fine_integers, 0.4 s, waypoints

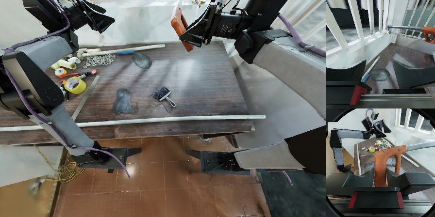R 431 -58 334, 29 96 -4, 94 -29 -18, 37. L 588 268 308, 62 -78 11, -78 -62 3, 87. Camera 65 1 571, 34 2 -94, 4 -100 -1
43074,-5778,33425,-15161,-9272,-12680,3745,58812,26828,30837,15795,-7352,17424,8700

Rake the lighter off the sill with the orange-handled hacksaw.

44576,-5627,33666,-15516,-8837,-13339,0,58804,26844,30875,15939,-7341,17484,8700
